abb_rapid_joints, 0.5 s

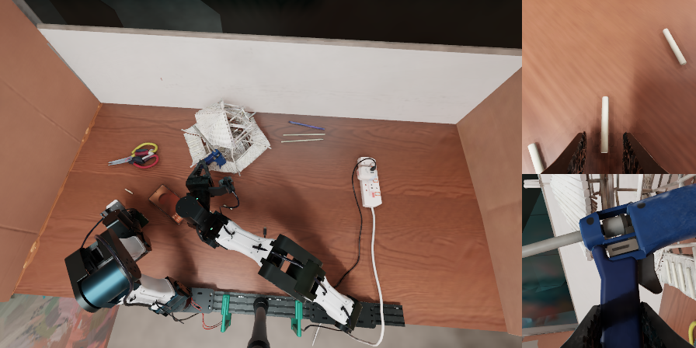R joints 64 131 92 33 56 94, 388 215 213, 99 13 -6, -6 -2 -100, 23. L joints 42 100 22 39 -3 -3, 251 513 19, 51 58 -63, 75 -66 0, 21. Camera 66 9 914, 40 3 -92, 7 -100 0
T_ROB_R: MoveAbsJ [64.3,130.9,92.5,32.9,55.8,94.3], vmax, fine, tool0;
T_ROB_R: g_MoveTo 23.3;
T_ROB_L: MoveAbsJ [42.5,99.7,21.7,38.9,-3.3,-3.4], vmax, fine, tool0;
T_ROB_L: g_MoveTo 20.5;

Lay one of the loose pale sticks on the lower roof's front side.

T_ROB_R: MoveAbsJ [65.4,130.8,92.3,29.0,58.9,85.1], vmax, fine, tool0;
T_ROB_R: g_MoveTo 0.0;
T_ROB_L: MoveAbsJ [42.4,104.4,23.1,42.5,-3.7,-3.7], vmax, fine, tool0;
T_ROB_L: g_MoveTo 20.9;
